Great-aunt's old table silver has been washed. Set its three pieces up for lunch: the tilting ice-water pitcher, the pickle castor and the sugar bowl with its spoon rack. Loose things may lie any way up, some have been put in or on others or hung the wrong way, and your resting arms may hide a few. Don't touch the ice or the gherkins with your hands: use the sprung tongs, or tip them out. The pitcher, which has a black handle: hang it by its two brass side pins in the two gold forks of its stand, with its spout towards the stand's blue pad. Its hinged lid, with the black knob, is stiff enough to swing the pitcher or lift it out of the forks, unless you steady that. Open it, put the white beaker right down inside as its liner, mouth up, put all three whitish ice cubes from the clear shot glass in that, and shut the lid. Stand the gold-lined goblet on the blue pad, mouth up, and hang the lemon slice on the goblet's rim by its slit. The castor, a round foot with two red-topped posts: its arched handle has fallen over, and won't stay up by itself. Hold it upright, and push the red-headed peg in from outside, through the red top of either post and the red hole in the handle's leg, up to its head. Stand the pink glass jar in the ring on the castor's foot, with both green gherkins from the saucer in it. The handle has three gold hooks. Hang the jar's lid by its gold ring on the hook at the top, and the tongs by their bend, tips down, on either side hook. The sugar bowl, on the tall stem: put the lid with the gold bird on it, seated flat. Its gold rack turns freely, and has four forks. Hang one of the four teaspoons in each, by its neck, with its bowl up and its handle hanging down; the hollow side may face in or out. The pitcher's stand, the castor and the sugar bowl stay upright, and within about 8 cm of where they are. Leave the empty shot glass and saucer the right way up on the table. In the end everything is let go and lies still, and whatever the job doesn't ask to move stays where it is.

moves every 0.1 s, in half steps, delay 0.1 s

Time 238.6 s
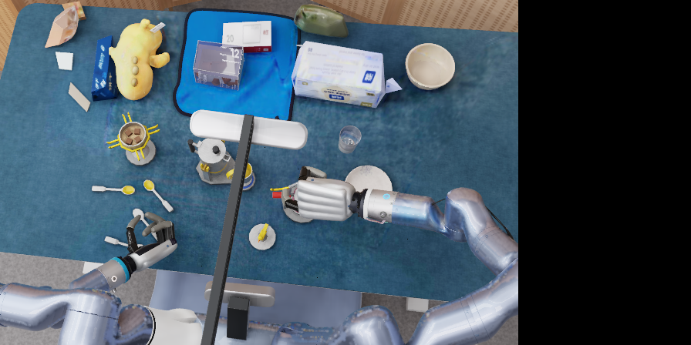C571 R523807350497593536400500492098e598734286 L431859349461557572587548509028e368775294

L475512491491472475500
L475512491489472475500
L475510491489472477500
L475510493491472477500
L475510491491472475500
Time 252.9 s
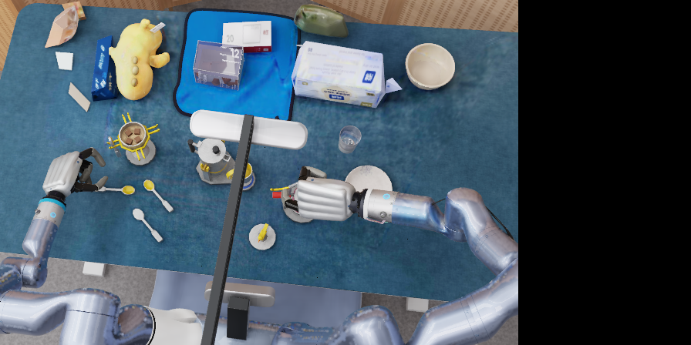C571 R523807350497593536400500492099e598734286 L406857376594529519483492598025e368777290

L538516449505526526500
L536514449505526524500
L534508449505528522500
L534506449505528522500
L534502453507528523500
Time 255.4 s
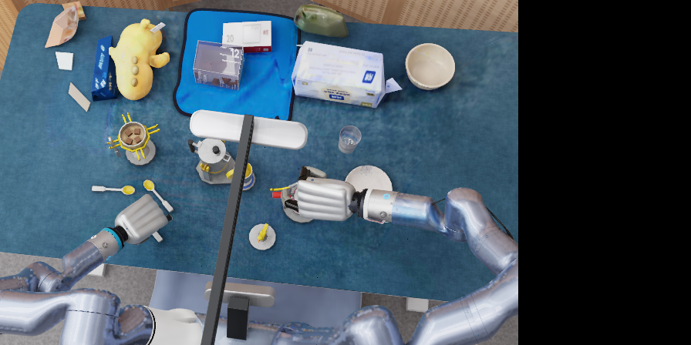C571 R523807350497593536400500492099e598734286 L433864344526592471575500566026e366769290

L504500499
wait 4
L502508502
L504516501
L502520500
L500518500
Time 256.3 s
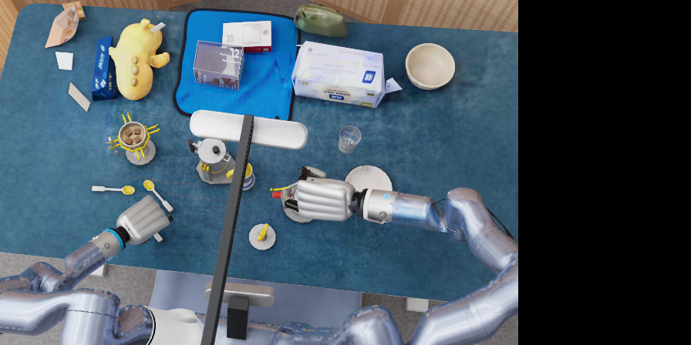C571 R523807350497593536400500492099e598734286 L434867344526592471575500566026e367771290

L500518502
L500516502
L500510500
L500508502
L500510502
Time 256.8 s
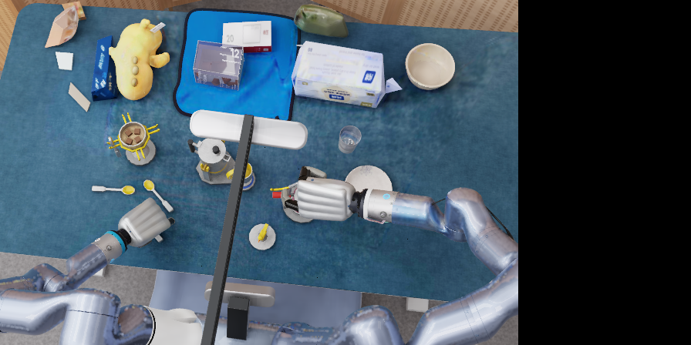C571 R523807350497593536400500492099e598734286 L434871344526592471575500566026e367774291

L500512500
L500510500500500502485
L500508502500500500485
L499502504500500500478
L499500504502500500486
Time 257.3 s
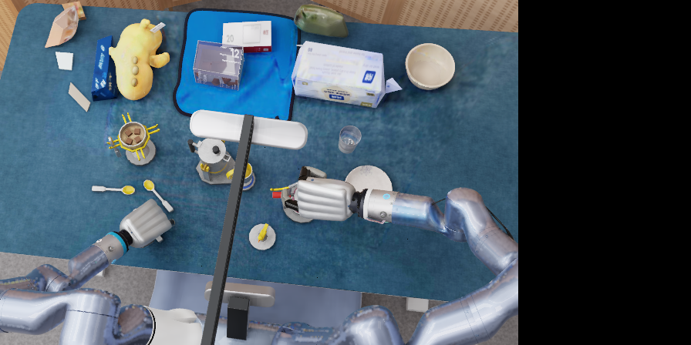C571 R523807350497593536400500492100e598734286 L434873344526592470576500566014e368776291

L500500502500500500492
L500500502500500500492
L498500500500500500492
hold
hold
hold
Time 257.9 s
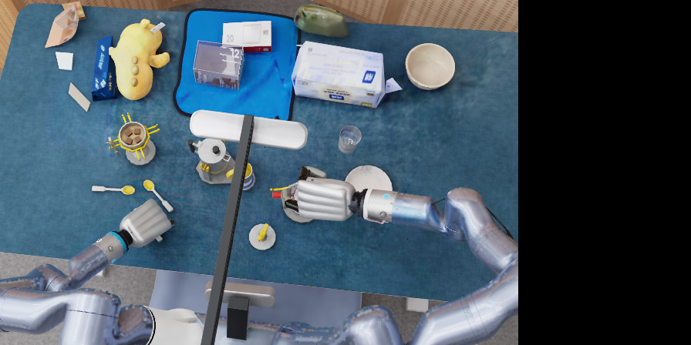C571 R523807350497593536400500492100e598734286 L434873344525592471576500565012e368776291

hold
L500480502
L501460504502500502492
L501458520516504512492
L500468528523506521492
L504476530525504519492
L506482530524504517492
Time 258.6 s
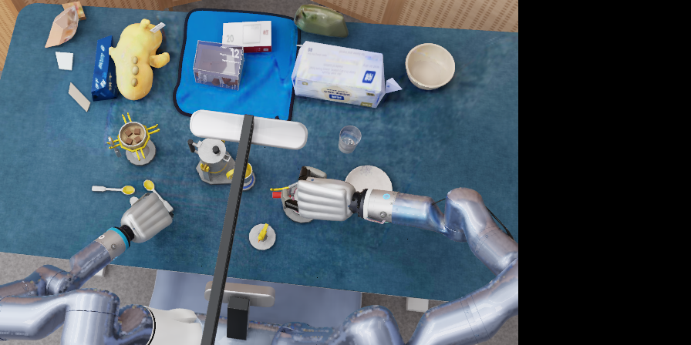C571 R523807350497593536400500492100e598734286 L434865348512598483579501562012e367775285

L504488530527504519492
L506488530528504517492
L504490528530502514492
L500490530532504516492
L501492526532504516492
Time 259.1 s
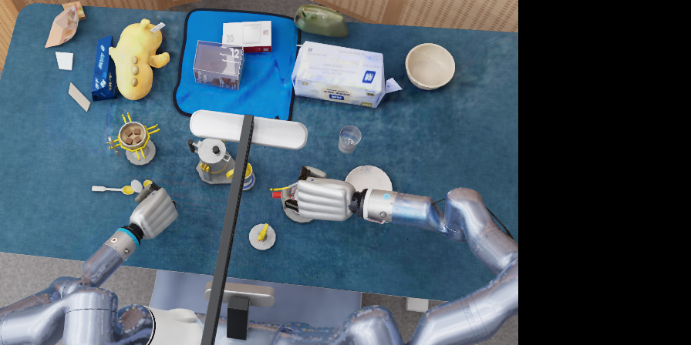C571 R523807350497593536400500492100e598734286 L434862356495599509582499558012e371785277

L502490528534506516492
L501490526534506516492
L501488526534506516492
L503490524534508516492
L503492522535510518492
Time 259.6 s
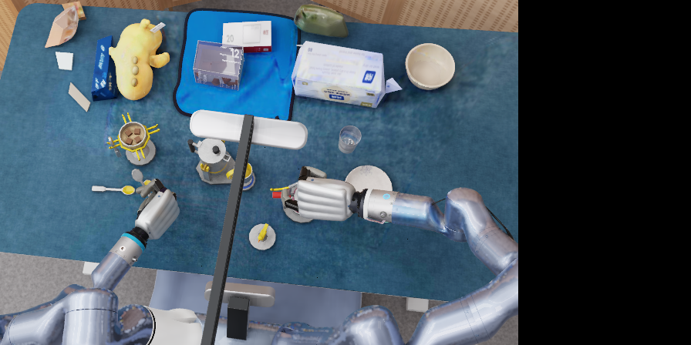C571 R523807350497593536400500492100e598734286 L433860363482591538585495553012e375793277

L504492520533512518492
L506490519533512518492
L504492518533512518492
L504494516531514518492
L504494516526512517492
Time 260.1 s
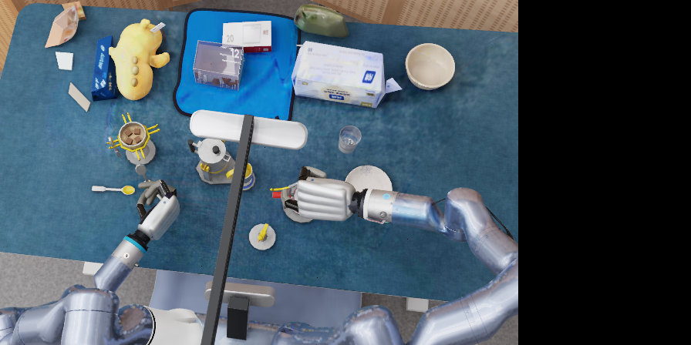C571 R523807350497593536400500492100e598734286 L433859368473572564590497543012e380799281

L504492514522510513492
L503494512517508510492
L500496512509504507492
L500498512
L497498510
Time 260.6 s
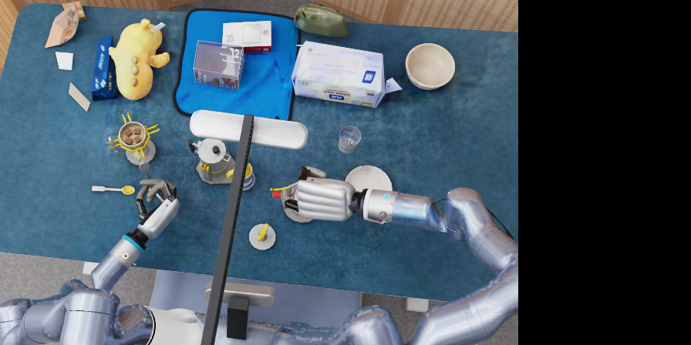C571 R523807350497593536400500492100e598734286 L433859371471559575593500536012e383802286

L497498506
L499498504
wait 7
L496500513504502499492
L489500526508502501492
L490498530508502501492
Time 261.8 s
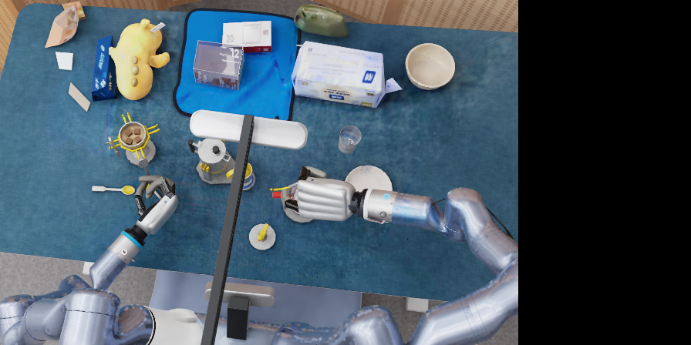C571 R523807350497593536400500492100e598734286 L432859374471558576593500536012e383802288

L493498525
L498498514
L498500512
L496502513
L494500513
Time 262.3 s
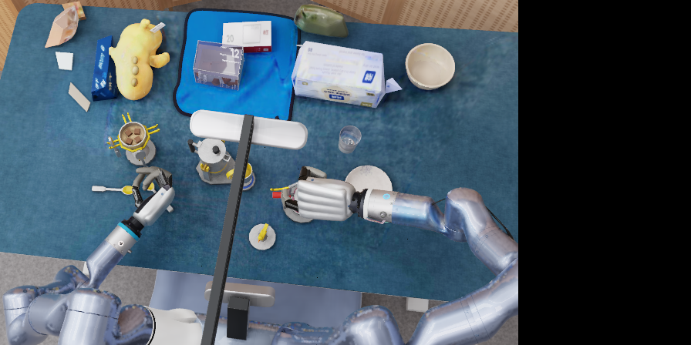C571 R523807350497593536400500492100e598734286 L430859379471556578594499535012e385804292

L497504506
L499510504
L500512502
L504506499500500500514
L504502499500500500509
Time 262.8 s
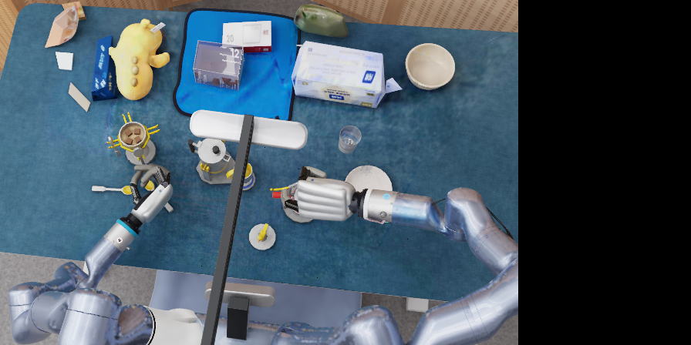C571 R523807350497593536400500492100e598734286 L429860381471556578594499535012e387805294

L502502500500500500505
hold
hold
hold
L501500496500500500518
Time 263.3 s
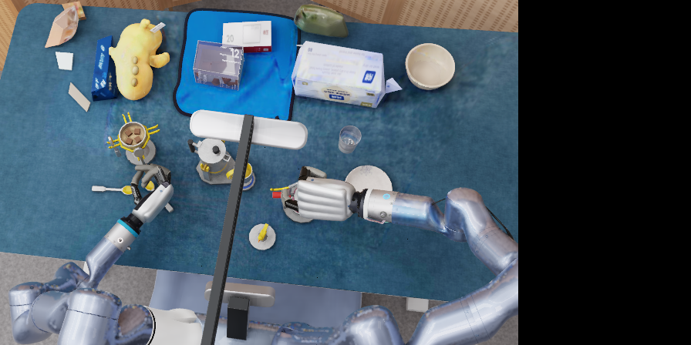C571 R523807350497593536400500492100e598734286 L429860381471556578594499535013e387805294

L503500492500500500518
L503500492500500500511
L499502496
L500502498
hold
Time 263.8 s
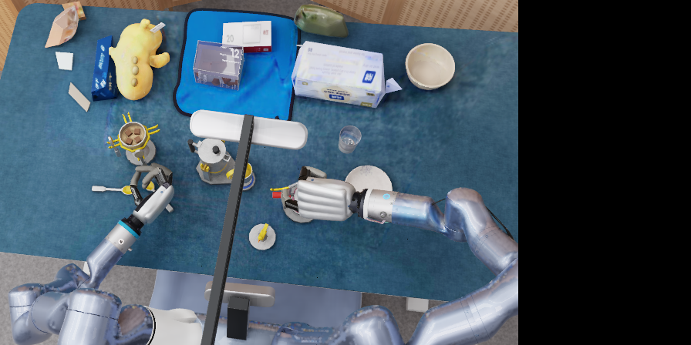C571 R523807350497593536400500492100e598734286 L430860380471556578593499536025e385804292

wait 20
L504478487
L509454475
L501434492490494499515
L493424511480488499515
L481428541473486497522
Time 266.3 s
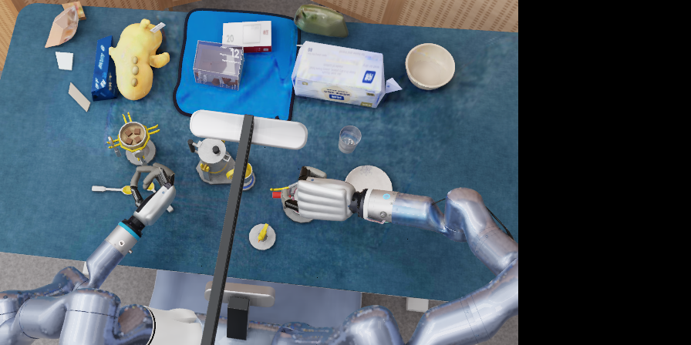C571 R523807350497593536400500492100e598734286 L432849377470559575593500537033e379797289

L475448558468484498516
L476454564472488502521
L485458556476494501516
L491468554479496507510
L502474550481498506500
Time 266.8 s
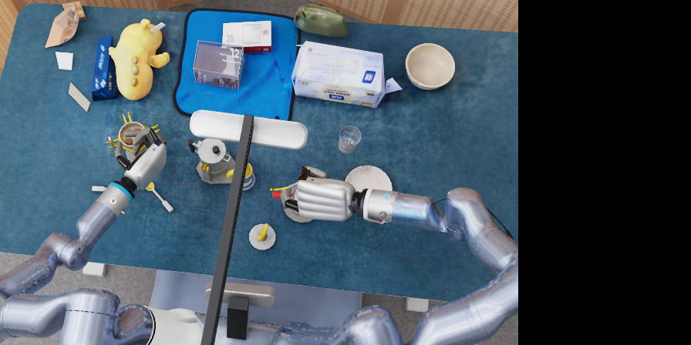C571 R523807350497593536400500492100e598734286 L426836391461572557589513545059e371783291

L507490527482498498500
L502498532481494508500e500398613
L505504540478494515500
L509506541478494517500
L509512537480496519500
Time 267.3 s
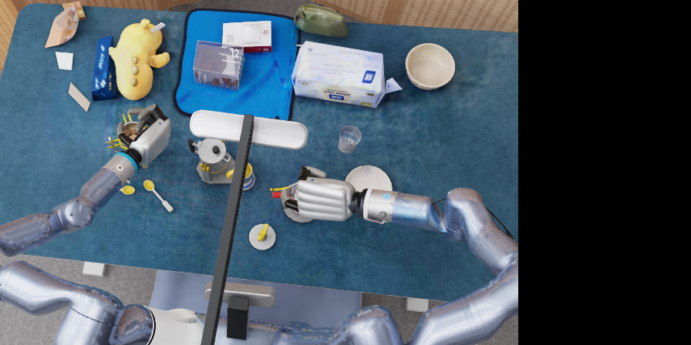C571 R523807350497593536400500492100e598734286 L428834400453577544586528543060e373766311

L505520528484496516500
L503520524488498514500
L495524511491498509500
L495520505
L494522499
